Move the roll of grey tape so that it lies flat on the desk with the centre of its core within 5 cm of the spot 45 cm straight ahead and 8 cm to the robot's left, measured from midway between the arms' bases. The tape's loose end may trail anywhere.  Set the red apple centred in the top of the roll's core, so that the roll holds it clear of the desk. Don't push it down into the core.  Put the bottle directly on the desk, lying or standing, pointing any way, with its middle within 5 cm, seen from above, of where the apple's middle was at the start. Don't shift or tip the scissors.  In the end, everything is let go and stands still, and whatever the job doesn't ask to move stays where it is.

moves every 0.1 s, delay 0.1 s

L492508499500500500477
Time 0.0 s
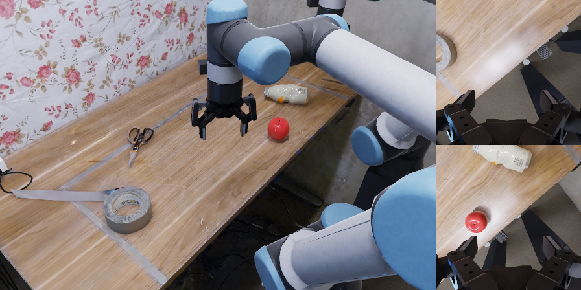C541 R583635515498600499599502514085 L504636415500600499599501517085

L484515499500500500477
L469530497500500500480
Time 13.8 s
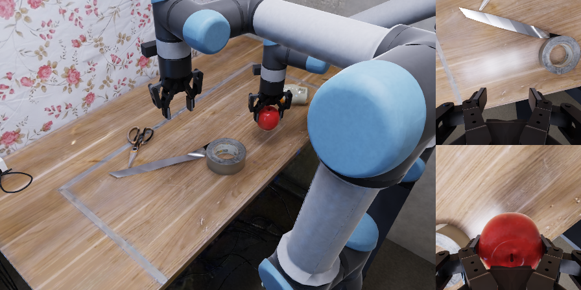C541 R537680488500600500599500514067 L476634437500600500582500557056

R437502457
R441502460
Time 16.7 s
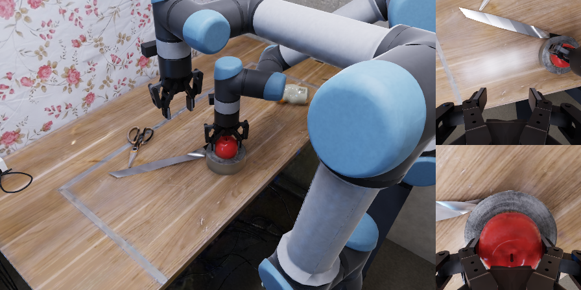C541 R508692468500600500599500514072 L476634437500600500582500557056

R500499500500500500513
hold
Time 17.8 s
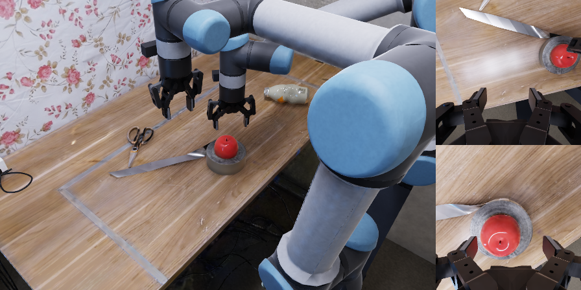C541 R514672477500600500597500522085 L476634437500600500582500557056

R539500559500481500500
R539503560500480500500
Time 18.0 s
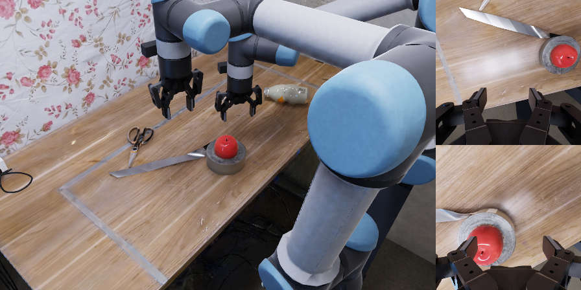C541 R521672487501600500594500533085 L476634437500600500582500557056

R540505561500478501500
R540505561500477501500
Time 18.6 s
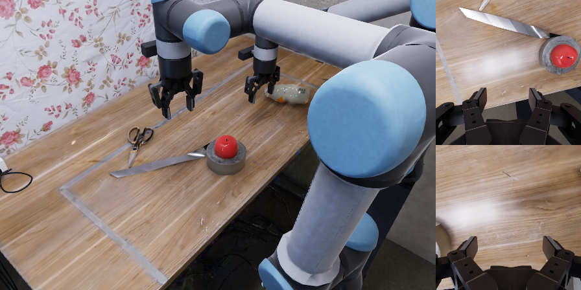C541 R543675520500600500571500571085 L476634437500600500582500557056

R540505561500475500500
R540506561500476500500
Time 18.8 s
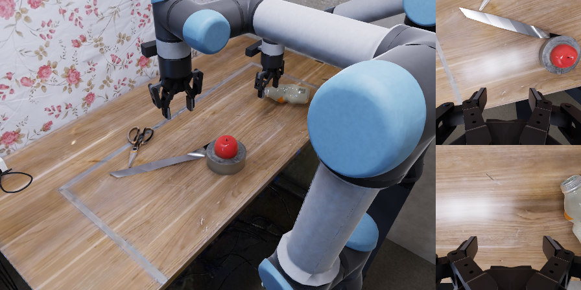C541 R550676531500600500559500581085 L476634437500600500582500557056

R540507561500477500500
R540507560500478500500
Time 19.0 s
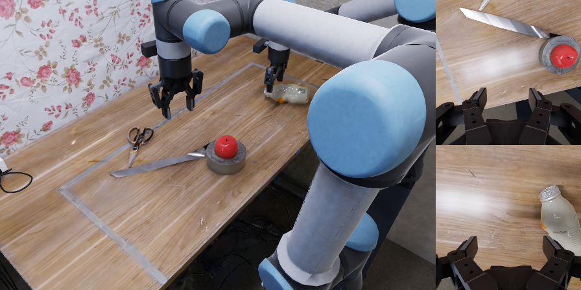C541 R558678542501600500547500589085 L476634437500600500582500557056

R536505556500480501500
R533505551500482501500
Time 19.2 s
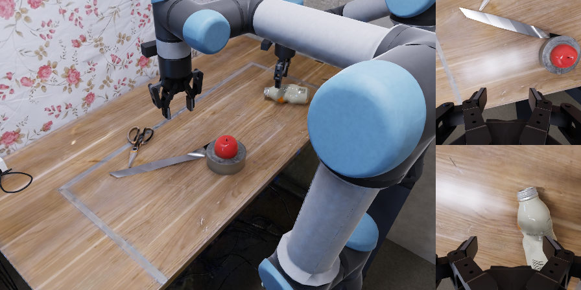C541 R565679552500600500534500594085 L476634437500600500582500557056

R524503539500486500500
R517502529500487500500
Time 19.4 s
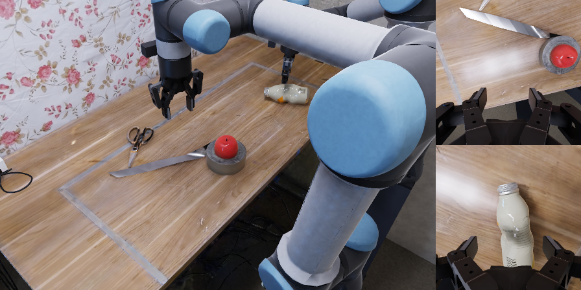C541 R570680560500600499525501597085 L476634437500600500582500557056

R507500514501493500500
R503500507500497500500
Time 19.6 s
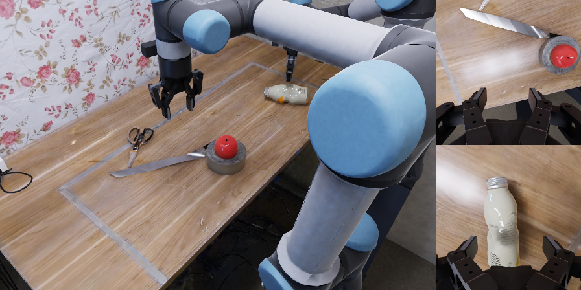C541 R572680563500600499518501598085 L476634437500600500582500557056

hold
hold
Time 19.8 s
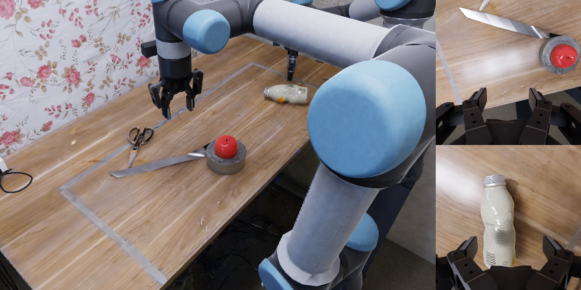C541 R572680563500600499519501598085 L476634437500600500582500557056

hold
hold
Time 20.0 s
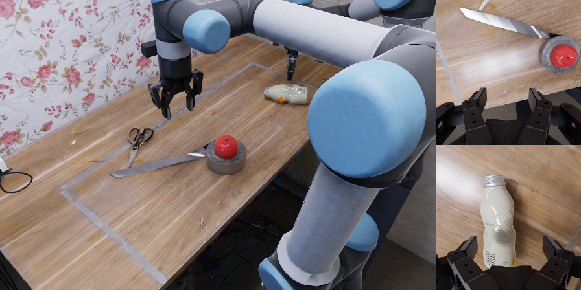C541 R572680564500600499519500598085 L476634437500600500582500557056

R492502495500498500500
R485504490500495500500
R480512485500493500500
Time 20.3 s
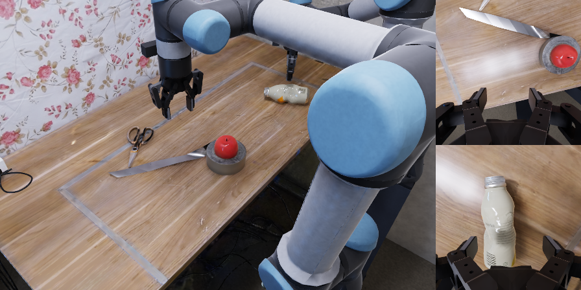C541 R570680562500600500517500599085 L476634437500600500582500557056

R480519485500494500500
R487530489500496500500
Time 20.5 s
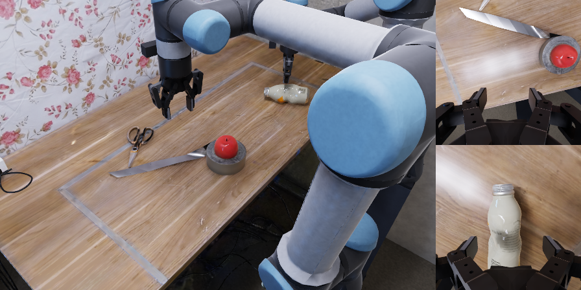C541 R566683560500600500512500599085 L476634437500600500582500557056

R493536494
R499536498
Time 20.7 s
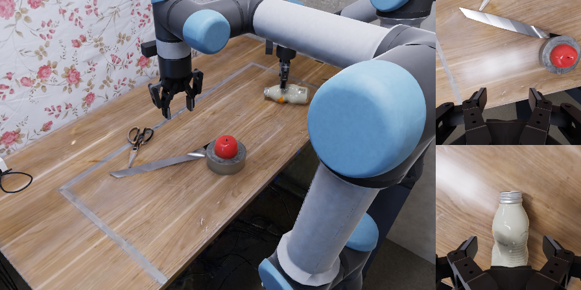C541 R565689559500600500511500599085 L476634437500600500582500557056

R500532498
R500525498
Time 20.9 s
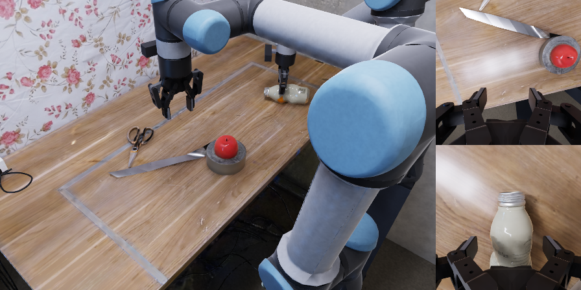C541 R565694559500600500511500599085 L476634437500600500582500557056

R501523498
R500513499
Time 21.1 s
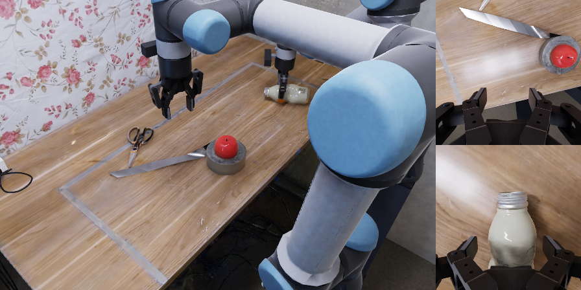C541 R565698559500600500511500599085 L476634437500600500582500557056

R501507498
hold
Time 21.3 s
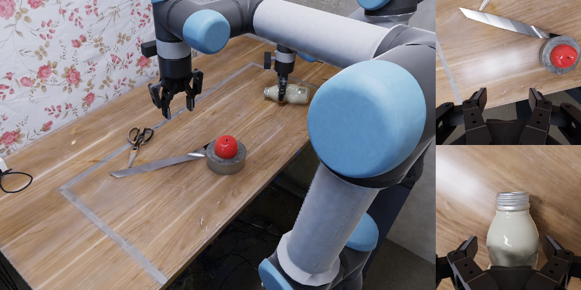C541 R565700559500600500511500599085 L476634437500600500582500557056

hold
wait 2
R500500500500500500460
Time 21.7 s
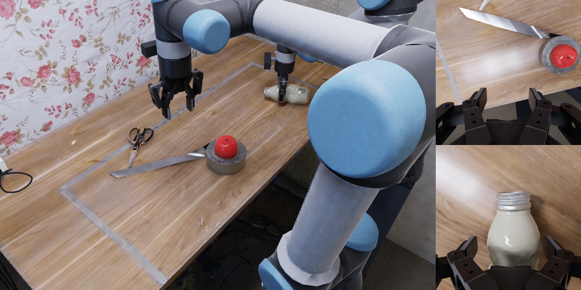C541 R565700558500600500511500599085 L476634437500600500582500557056

R500500500500500500460
R500499500500500500460
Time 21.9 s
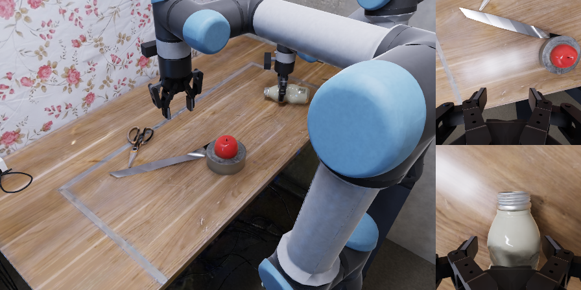C541 R565700558500600500511500599069 L476634437500600500582500557056

R500499500500500500460
R500499500500500500460
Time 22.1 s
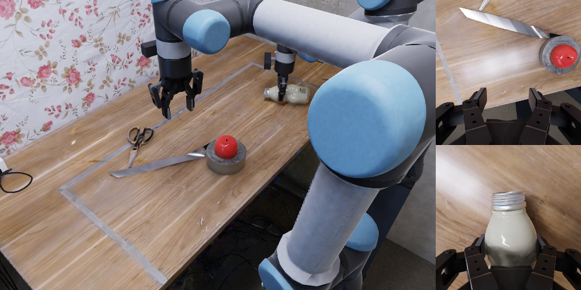C541 R565700558500600500511500599057 L476634437500600500582500557056

R500499500500500500460
R500499500500500500460
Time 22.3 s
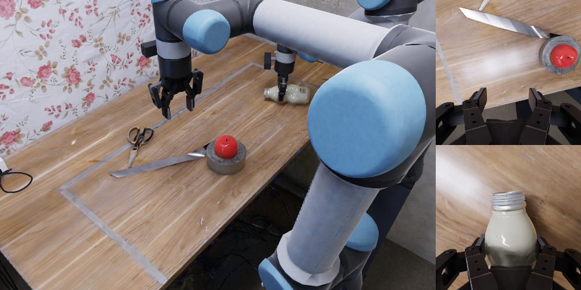C541 R565700558500600500511500599056 L476634437500600500582500557056

hold
R499489500
R499478500
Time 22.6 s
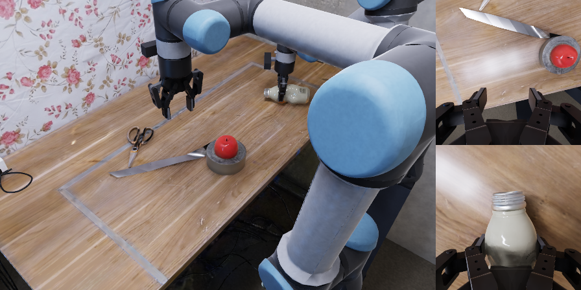C541 R565700558500600499511500599056 L476634437500600500582500557056

R497469489500497500490
R495468479500494500490
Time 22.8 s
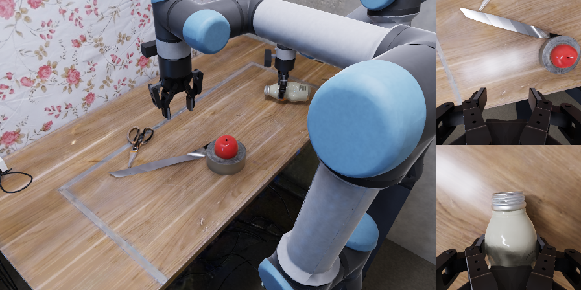C541 R565694557501600499510501599056 L476634437500600500582500557056

R490476457500487500490
R487485443500482500490
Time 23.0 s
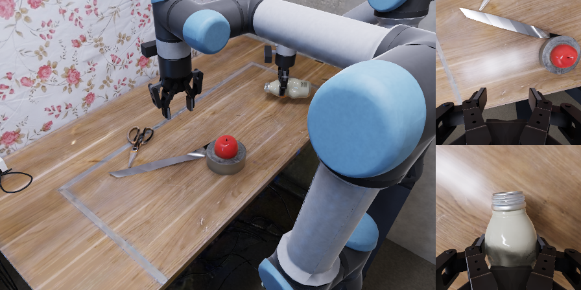C541 R563689552500600499504501600056 L476634437500600500582500557056

R485494430500476500490
R484497428500474500490
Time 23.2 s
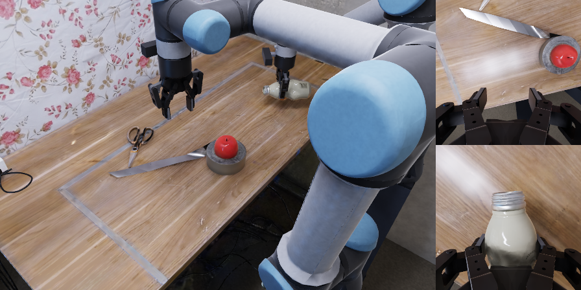C541 R560687539500600500490501600056 L476634437500600500582500557056

R484500427500473500490
R484501427500474500490
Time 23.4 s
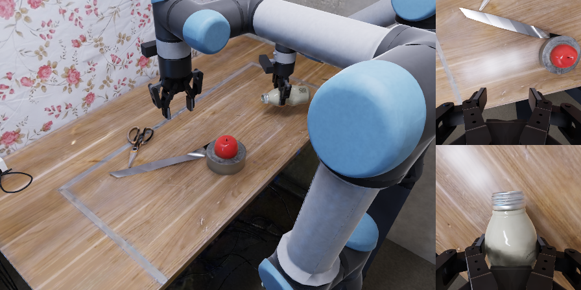C541 R557687526501600500474501596056 L476634437500600500582500557056

R485503430500476500490
R485505431500478500490
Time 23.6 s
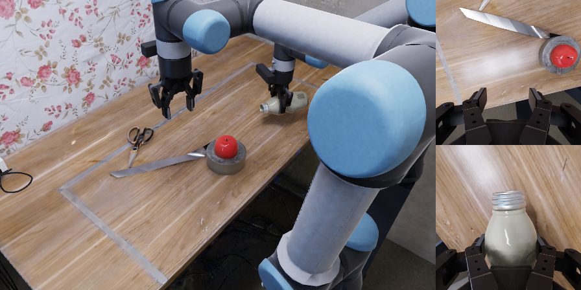C541 R554687513501600500459501591056 L476634437500600500582500557056

R488515445500484500490
R491522458500489500490
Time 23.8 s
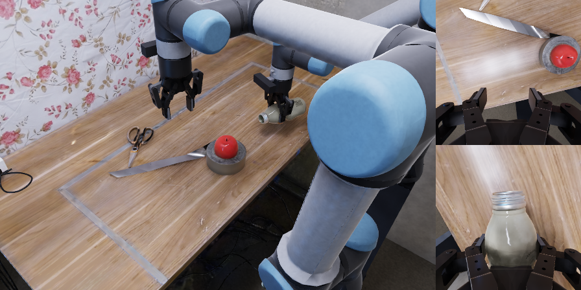C541 R551689502501600500448501585056 L476634437500600500582500557056

R496527479500495500490
R499526490
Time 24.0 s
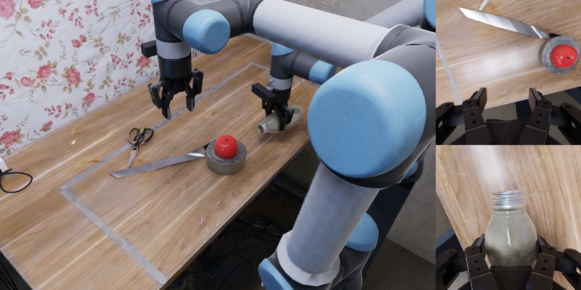C541 R550694497500600500445500583056 L476634437500600500582500557056

R501520498
R501513499
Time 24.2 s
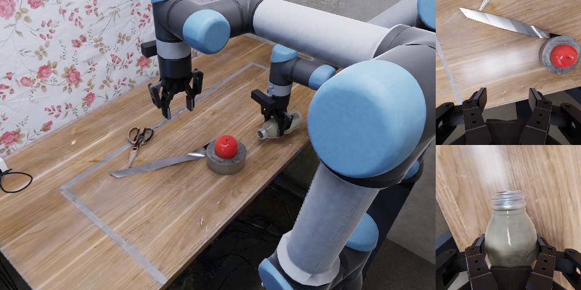C541 R550698497500600500444500583056 L476634437500600500582500557056

R501507499
R501505499
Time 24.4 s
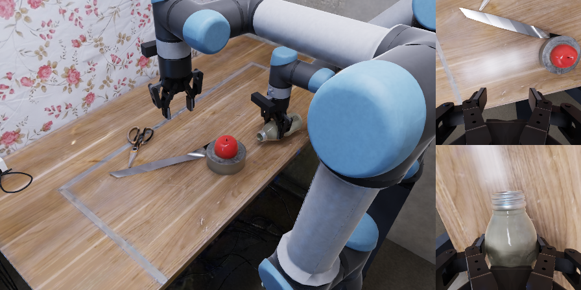C541 R550699497500600500444500583056 L476634437500600500582500557056

R501504499
R500502500
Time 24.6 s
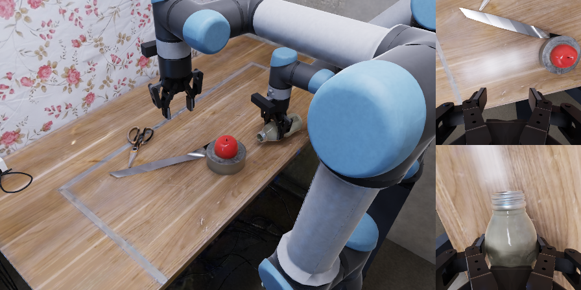C541 R550699497500600500444500583056 L476634437500600500582500557056

R500502500
hold
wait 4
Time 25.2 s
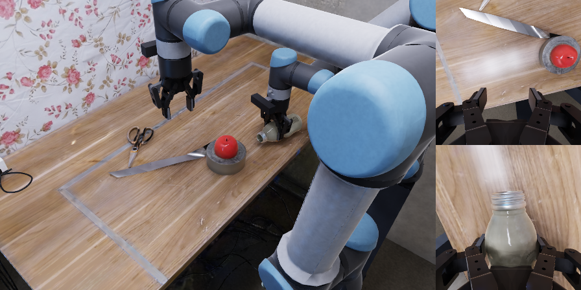C541 R550700497501600500444501583056 L476634437500600500582500557056

R500500500500500500519
R500500500500500500519
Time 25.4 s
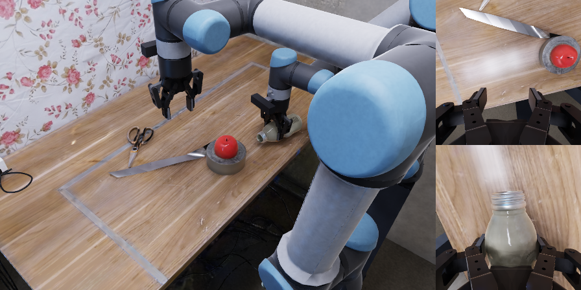C541 R550700497501600500444501583056 L476634437500600500582500557056

R500500500500500500519
R500500500500500500514
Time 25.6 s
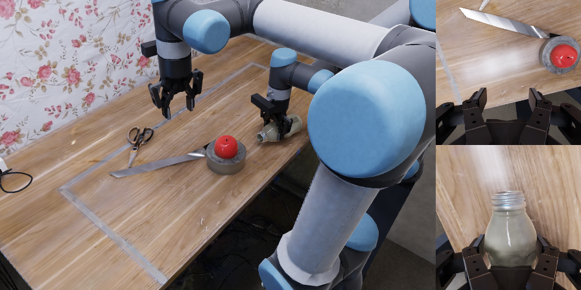C541 R550700497501600500444501583074 L476634437500600500582500557056

hold
hold
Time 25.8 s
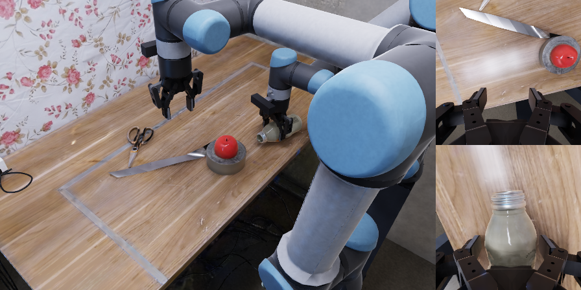C541 R550700497501600500444501583075 L476634437500600500582500557056

hold
R500490500
R500480500
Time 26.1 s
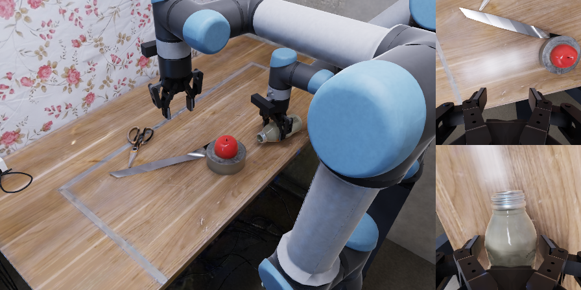C541 R551699497501600500444501583075 L476634437500600500582500557056

R500461500
R500450500
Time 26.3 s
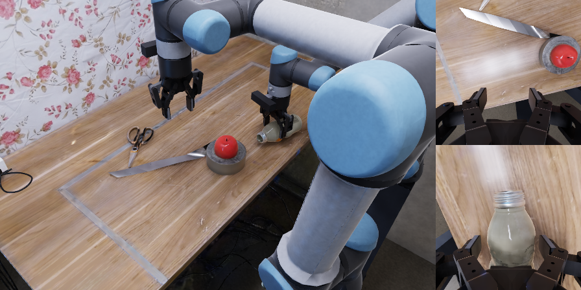C541 R551694496501600499444501583075 L476634437500600500582500557056

R499442501
R499444501
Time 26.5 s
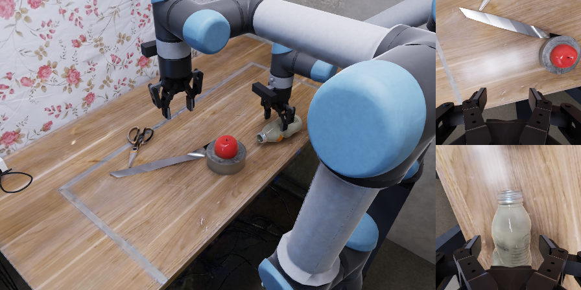C541 R551684496501600499444501583075 L476634437500600500582500557056

R499456501
R499467500
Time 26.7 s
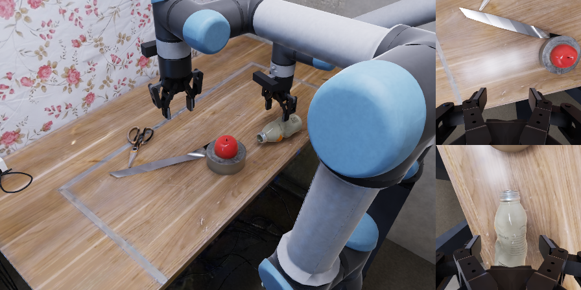C541 R551675497501600500444501583075 L476634437500600500582500557056

R499484500
R499492501
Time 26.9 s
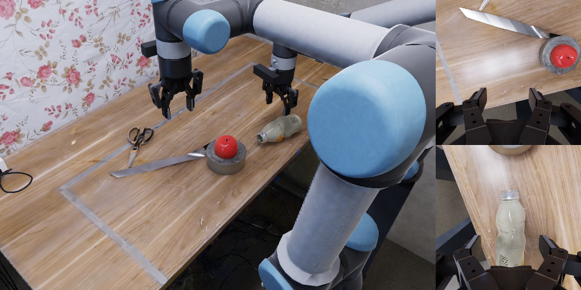C541 R551671496501600500444501583075 L476634437500600500582500557056

R500498501
hold
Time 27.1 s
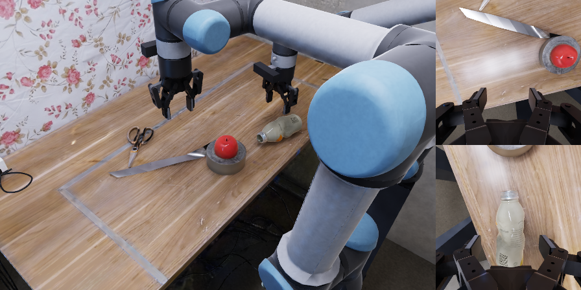C541 R551671497501600500444501583075 L476634437500600500582500557056

hold
hold
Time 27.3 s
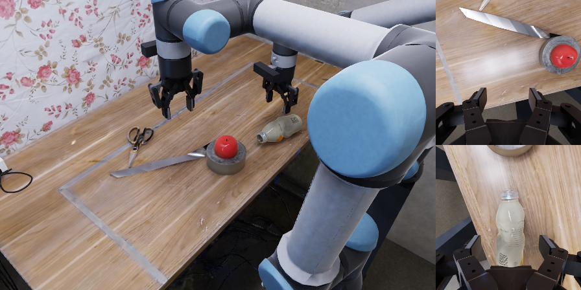C541 R551671497501600500444501583075 L476634437500600500582500557056

hold
hold
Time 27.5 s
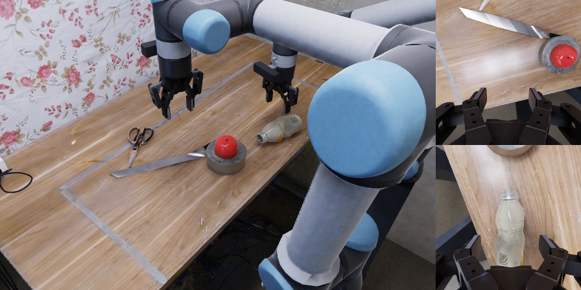C541 R551671497501600500444501583075 L476634437500600500582500557056

hold
hold
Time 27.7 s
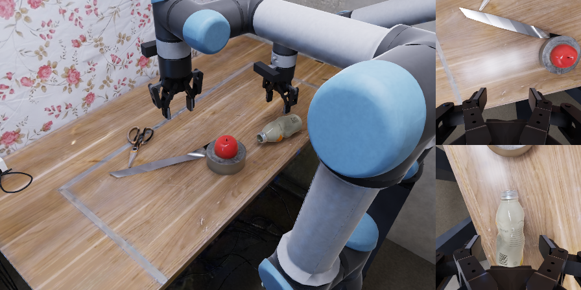C541 R551671497501600500444501583075 L476634437500600500582500557056

hold
hold
